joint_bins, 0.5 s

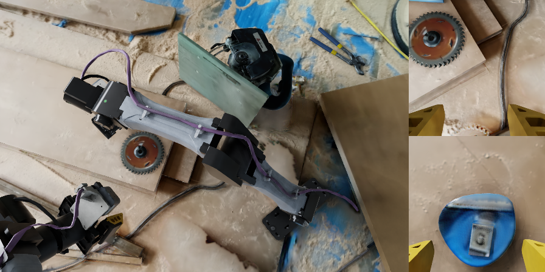R joints 28 139 129 -60 9 20, 497 28 82, 37 3 -93, 11 -99 1, 71. L joints 9 92 77 -78 37 95, 283 156 178, 5 -60 -80, -100 -10 1, 47. Camera 149 -9 770, 22 -16 -96, -61 -79 -1

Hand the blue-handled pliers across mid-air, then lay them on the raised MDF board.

119 96 116 108 132 121 178 128 128 128 128 128 128 132
